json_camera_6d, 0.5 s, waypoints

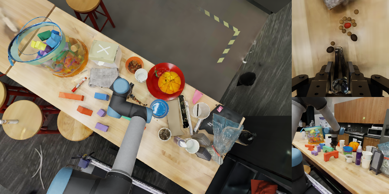R -118 -23 1063, 0 11 99, 58 -81 9, 17. Camera 1078, 0 -11 -99
{"arm": {"position": [-0.118, -0.023, 1.063], "rotation": [-0.815, -0.576, 0.065, 0.580, -0.810, 0.090], "gripper": 0.017}}

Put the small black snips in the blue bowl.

{"arm": {"position": [-0.111, -0.027, 1.002], "rotation": [-0.814, -0.577, 0.062, 0.581, -0.809, 0.089], "gripper": 0.000}}
